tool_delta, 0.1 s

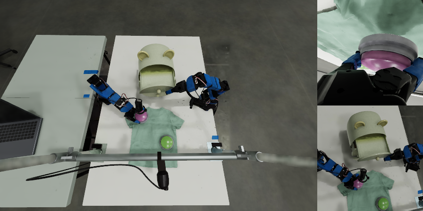R 62 466 240, -77 63 -6, -49 -66 -57, 0. L -105 600 124, 53 73 -43, 45 19 87, 77. Camera 671, 1 94 33, 100 -1 0

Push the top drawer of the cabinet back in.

R476487500505494507500 L516508518500502500469
